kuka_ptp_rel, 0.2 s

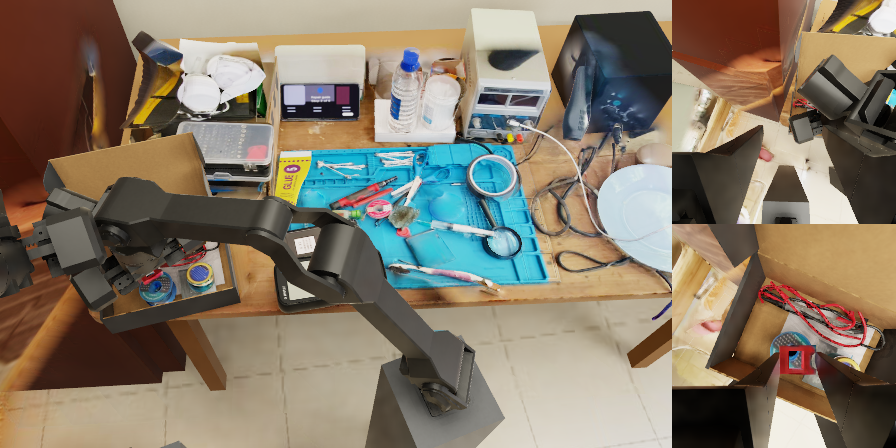R joints 53 124 108 -60 10 34, 310 137 88, 30 10 -95, 31 -95 0, 28. L joints -4 62 89 -80 -3 -3, 233 224 313, 61 1 -79, 1 -100 0, 55. Camera -179 10 859, 51 -19 -84, -36 -93 0

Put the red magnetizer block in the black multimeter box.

R: PTP_REL {A1 0.02, A2 0.07, A3 -2.05, A4 2.32, A5 -0.01, A6 0.25}
R: GRIP(0.0)
L: GRIP(55.8)
